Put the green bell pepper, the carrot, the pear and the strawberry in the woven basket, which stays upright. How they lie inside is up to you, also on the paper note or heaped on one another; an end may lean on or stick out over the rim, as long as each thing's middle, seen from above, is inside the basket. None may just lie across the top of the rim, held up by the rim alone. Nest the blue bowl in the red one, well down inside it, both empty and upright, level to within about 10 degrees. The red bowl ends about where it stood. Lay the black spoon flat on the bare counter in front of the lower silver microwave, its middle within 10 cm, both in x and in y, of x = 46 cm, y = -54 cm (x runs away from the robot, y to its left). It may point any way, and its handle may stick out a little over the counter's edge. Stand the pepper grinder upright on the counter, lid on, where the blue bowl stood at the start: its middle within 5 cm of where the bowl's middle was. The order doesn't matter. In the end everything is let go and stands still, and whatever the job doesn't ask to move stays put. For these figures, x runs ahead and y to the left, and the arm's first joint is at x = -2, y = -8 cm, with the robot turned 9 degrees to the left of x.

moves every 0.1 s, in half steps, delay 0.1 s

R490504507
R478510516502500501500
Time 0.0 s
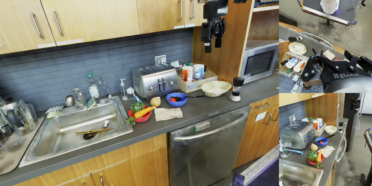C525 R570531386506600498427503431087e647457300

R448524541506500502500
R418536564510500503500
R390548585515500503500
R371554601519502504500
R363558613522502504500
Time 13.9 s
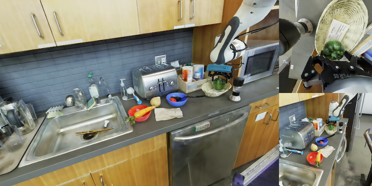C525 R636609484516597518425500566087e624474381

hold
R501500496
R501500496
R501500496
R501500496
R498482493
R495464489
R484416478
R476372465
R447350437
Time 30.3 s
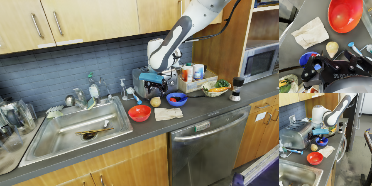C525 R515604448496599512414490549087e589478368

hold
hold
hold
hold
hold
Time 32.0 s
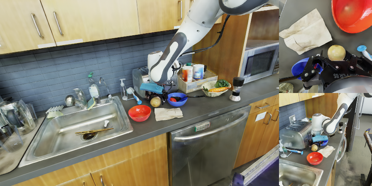C525 R516621450498599512413492550087e584488373

R489500512503498502460
R490496510503498502460
R492498507503498502460
R496502505503498502460
R498490503502498501460
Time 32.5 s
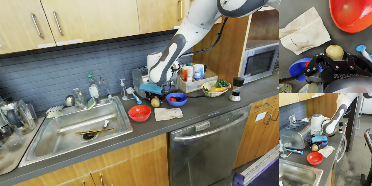C525 R515621451497599512413491549064e583489374

R499478502500498503460
R499452502500498503460
R499424502500498503460
R503420500
R506426495
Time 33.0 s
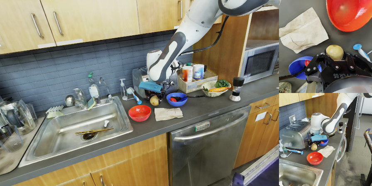C525 R513617452496599514413490549063e584487373

R510450490
R512472487
R513486485
R513492485
R513492485
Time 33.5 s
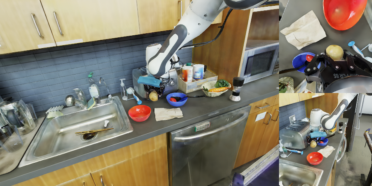C525 R513610453496599514414489549063e586484371

R509490487
R507490490
R505490494
R501494496
R500500497
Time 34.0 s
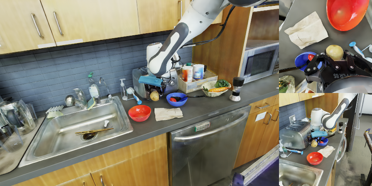C525 R515609452496599514413490548063e587482371

R497504498
R496504499
R494504501
R494502501
R496502502
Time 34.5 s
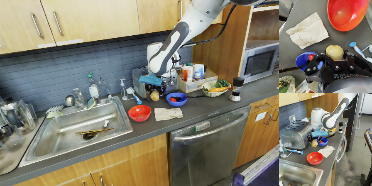C525 R515609451496599513413490548063e587482370

R496502502
R498502503
R498502503
R510496500
R525490496
R568474485
R606458474
R646442473
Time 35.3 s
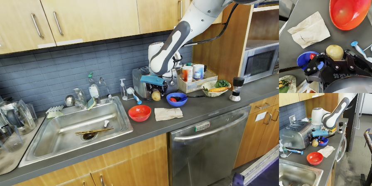C525 R519608451496599512413491548063e589480370

R673432474
R691436484
R696442493
R694454509
R689462523
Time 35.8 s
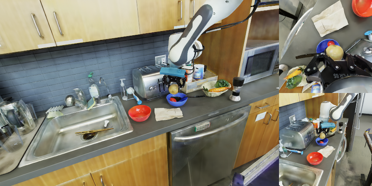C525 R549599451497599511413492549063e604467365

R682470537504496501490
R676476547504492501490
R669482560504490501490
R666488568504490501490
R662496577504494501490
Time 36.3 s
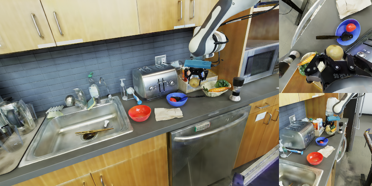C525 R584595460496599511412491546063e617462363

R659502584
R642516590
R627532591
R589558575
R558578560
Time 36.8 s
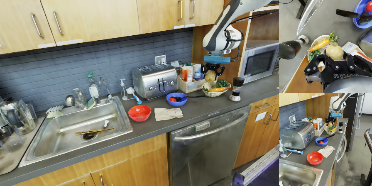C525 R613596472495599513411490544063e624464368

R525588543
R505592534
R497578528
R497562525
R499536524504500501514
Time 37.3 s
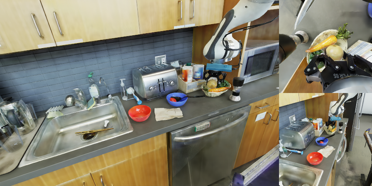C525 R618610475495599511411491544063e624471378

R502520524504500501514
R503508522504500501514
R503504520504500498507
R503504520
R503504517
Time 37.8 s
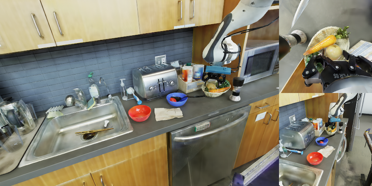C525 R618613476495599511411490544077e624474380

R502506514
R502506511
R502504507
R502502504
hold
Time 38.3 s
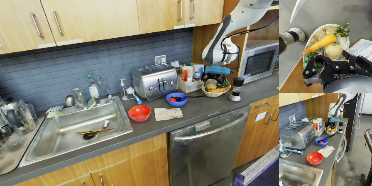C525 R618614479495599513411490544077e623475381

hold
R502498497
R502498497
R502498497
R502498497
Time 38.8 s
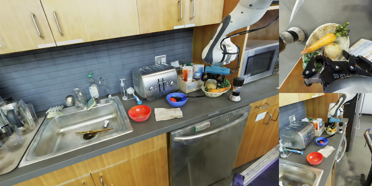C525 R618614479495599513411490544077e623475382

R502498497
R502498497
R501498496
R500498497
R500498497
R500480497
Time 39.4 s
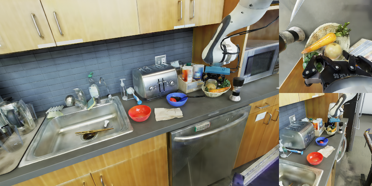C525 R618614479496599513410491544077e623475381

R498464496
R493414492497486498500
R489370485493472492500
R466348465487448483500
R448344449484426478500
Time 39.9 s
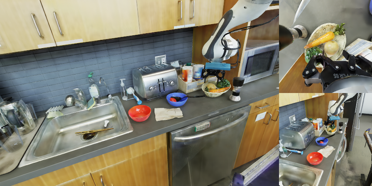C525 R617604479498599512408494538077e623471377

R426386428479412477489
R413432416475406477489
R408484415471402479481
R407520417468400479489
R408542425464400481480
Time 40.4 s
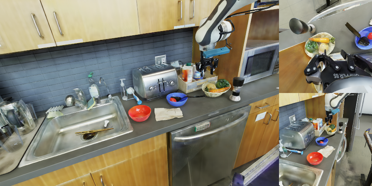C525 R603587468511599502402511486059e620464366

R408552432462402484489
R400554444458404486487
R392554455457404488500
R386544466460416490500
R385534475462426494500
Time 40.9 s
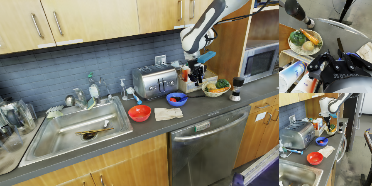C525 R585595454524597490428511432040e613467369

R406522486471446496500
R428512494478462499500
R459506502484476501500
R479502505489486502500
R491500506490490503500
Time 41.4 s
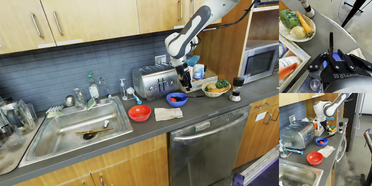C525 R571599450531594486448504414040e606473374

R494500505493492502500
R493500502493492502500
R494500501493494502500
R494502501493496502500
R494502501495498504500
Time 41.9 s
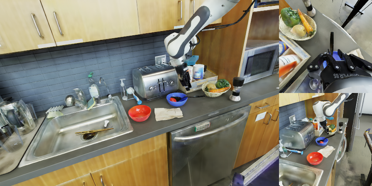C525 R570599451531594485451502413040e605474375

R493502500
R494502498
R494500495
R495500494
R496498495
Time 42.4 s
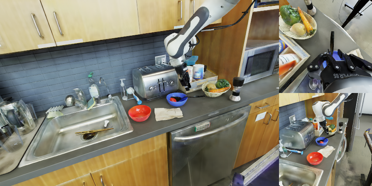C525 R570599451531594484452500412040e606475376

hold
hold
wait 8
R508508496501496498500
R513520492
R522542487501494498500
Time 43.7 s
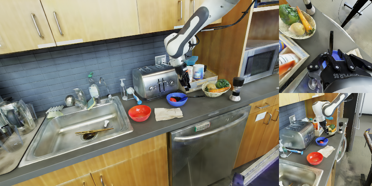C525 R569599451530594483452499412040e606475376

R529564484501492498500
R529576487503494500500
R530582493503494500500
R526572499506494499500
R520562503506494499500
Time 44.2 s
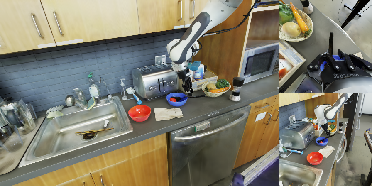C525 R573608447530593481453498412040e605476377

R512540507506496499500
R506522509506496499500
R503512510506496499460
R502510511507496500460
R502510511507496500464
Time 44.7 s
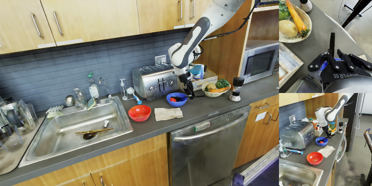C525 R575613446530593481453497412032e605477378

R502510511506496499473
R503510510506496499480
R504510508506496499480
R502492504504498498480
R503476500
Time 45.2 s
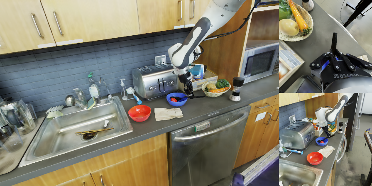C525 R575613448531594484455499411020e605477378

R501442498
R501412498
R502406494
R503414490
R502440484
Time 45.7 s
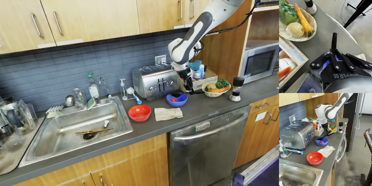C525 R575605450531594486455502411020e607474376

R500466480
R498482479494500501490
R498490479493500500490
R499490482494500501490
R496488485
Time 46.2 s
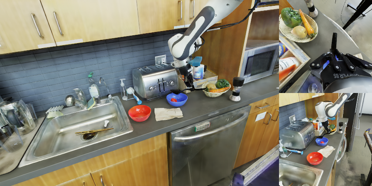C525 R576601449532594486455502411020e608472373

R495488489
R498490493
R500496497
hold
hold
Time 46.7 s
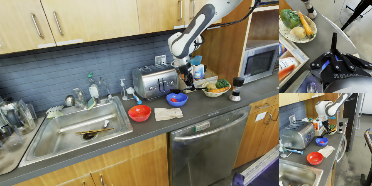C525 R575599448531594485455500411020e608471372

hold
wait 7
R510492497500504500490
R522482491503508500490
R556454474507520500490
R589426456513530499490
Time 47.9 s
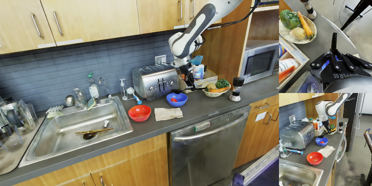C525 R577599447530594484454500411020e609470371

R621400440520546500490
R639384426526558499490
R649382416529568501490
R652386411533576502490
R660402411535582503490
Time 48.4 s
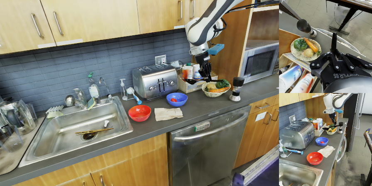C525 R599582440527595484430508429020e620459355

R663416414535588503490
R668440423534592505490
R671458432532594506490
R675488455532596506490
R677512471531596505490
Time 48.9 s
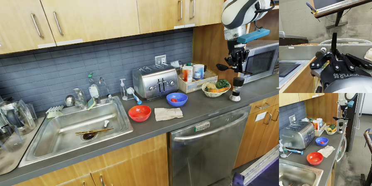C525 R631569428518598489404515478020e633452329

R673544498528596506490
R667566519524594505490
R653588545518590506490
R642604567515588506490
R629618592510582507490
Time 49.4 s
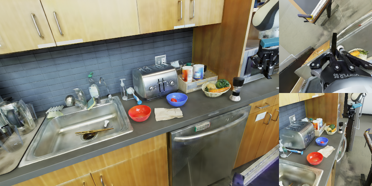C525 R663576427507600498407507536020e638452328

R627626611506578505490
R620630630503568502490
R616632642502562501490
R604628649498542499490
R593624653497526498490
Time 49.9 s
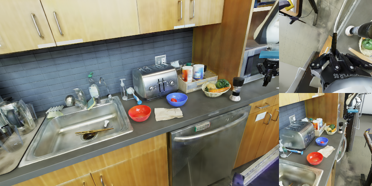C525 R683596443501600502431499573020e641459357

R575608642497512498490
R558592630
R542576605
R532560585
R519554559
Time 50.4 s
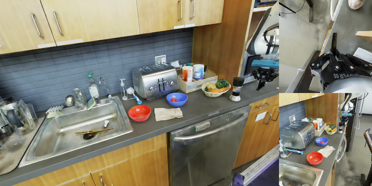C525 R695613464502600502438500578020e645476381

R510552537
R503550522
R501546516
R502532514
R502520514
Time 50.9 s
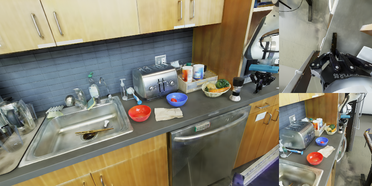C525 R697621468502600500438501578020e647483388

R504512515502498501515
R501508516503498500515
R502506514503498500515
R501506513501498498507
R500508510
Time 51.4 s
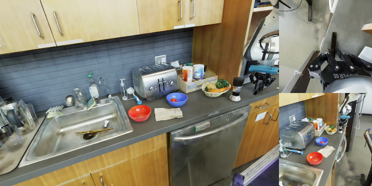C525 R697622468502600501438501578035e648485388

R501508508
R502506504
hold
hold
hold
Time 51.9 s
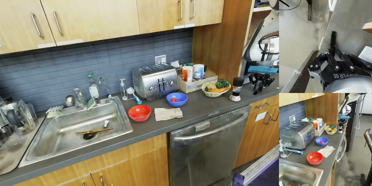C525 R697623469502600501437501578035e648485389

hold
R500480500
R500464500
R495442489
R492420477
R472404430
R450398382
R423398334493500502500
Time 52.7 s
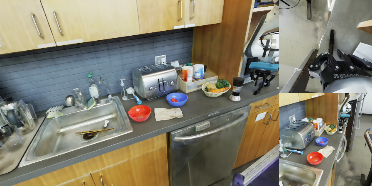C525 R697616470503600503437499578035e647480385

R403400307493500502500
R382400302
R369402307
R347404323
R334408338502504504500
